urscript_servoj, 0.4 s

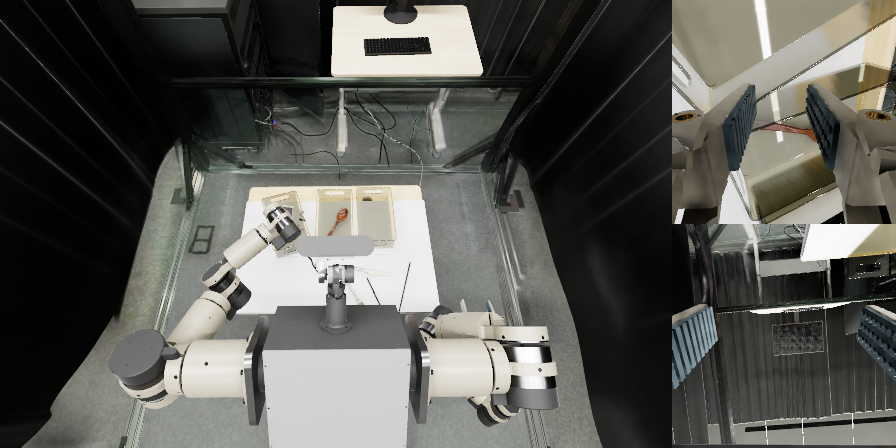R joints -31 114 49 117 -103 132 80, 230 -451 190, 96 -1 -28, 3 100 8, 76. L joints -26 107 -34 -47 -38 82 -133, 555 137 130, 34 -18 -92, 92 -13 37, 31. Camera -92 -6 1303, 48 1 -87, 0 -100 -1
servoj([-0.5387, 1.9916, 0.8559, 2.0354, -1.8001, 2.2991, 1.4041]) # right
rq_move(0) # right
servoj([-0.4571, 1.8732, -0.5944, -0.8233, -0.6686, 1.4395, -2.3252]) # left
rq_move(150) # left

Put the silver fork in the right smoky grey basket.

servoj([-0.4116, 1.8830, -0.8603, -0.8195, -0.6087, 1.6582, -2.5481]) # left
rq_move(146) # left
